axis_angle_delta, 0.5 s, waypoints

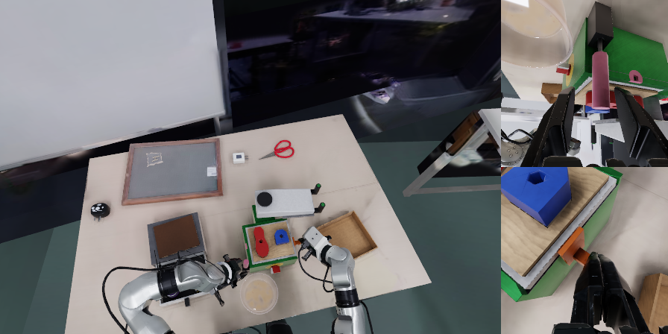R 359 -177 74, 50 56 -66, 75 -66 0, 0. L 259 18 117, 34 -50 -80, 82 57 -1, 35. Camera 73 -4 1067, 50 1 -87, 3 -100 1

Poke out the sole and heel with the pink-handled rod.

right position: -0.2 0.2 -1.5; rotation: 0.02 0.86 0.51 0.5
left position: 0.9 -0.8 -1.5; rotation: 0.33 -0.34 0.88 1.3; gripper: 3.6
